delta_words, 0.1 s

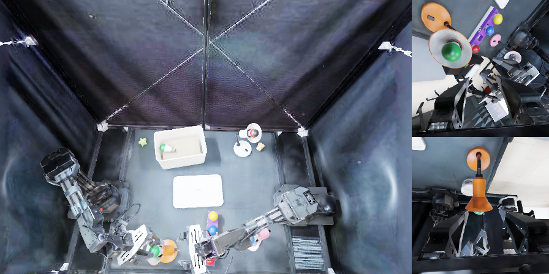R -68 962 0, -57 82 -7, 14 2 -99, 61. L -150 917 6, 63 77 -5, 63 -49 60, 52. Camera 1230, 2 90 44, 100 -3 0

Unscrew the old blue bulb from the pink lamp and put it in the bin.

R right 10 up 29 away 8 tipright 1 open 1 L right 10 up 10 tipnear 3 ccw 1 tipright 1 open 1
